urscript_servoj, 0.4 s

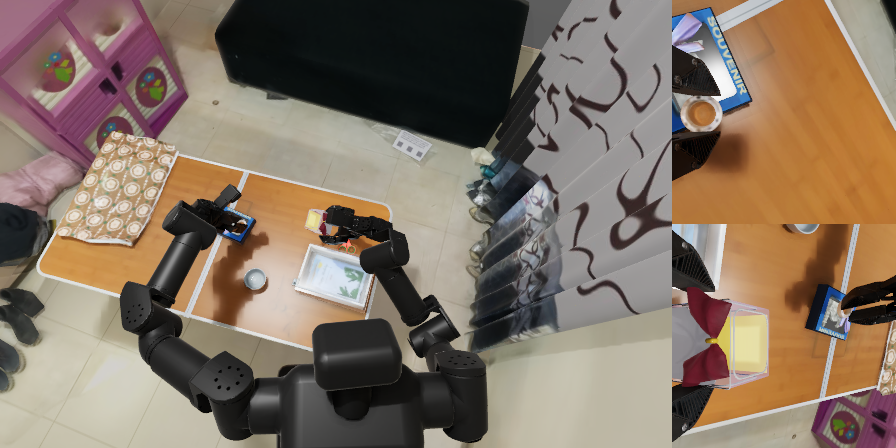R joints -27 -6 29 -103 38 46 71, 530 56 163, 34 63 -70, 94 -24 24, 80. L joints -59 55 -59 -79 24 49 -52, 558 353 101, 27 -32 -91, -77 -64 0, 34. Camera 32 32 1317, 39 -1 -92, -1 -100 1
servoj([-0.4756, -0.1030, 0.5147, -1.7905, 0.6702, 0.8005, 1.2360]) # right
rq_move(67) # right
servoj([-1.0226, 0.9567, -1.0320, -1.3850, 0.4125, 0.8521, -0.9041]) # left
rq_move(174) # left

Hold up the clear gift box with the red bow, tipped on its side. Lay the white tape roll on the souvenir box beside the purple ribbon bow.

servoj([-0.4277, -0.0106, 0.5625, -1.9286, 0.2312, 1.2383, 0.6558]) # right
rq_move(164) # right
servoj([-1.0151, 0.8222, -1.0715, -1.0743, 0.3559, 0.6532, -0.9126]) # left
rq_move(255) # left
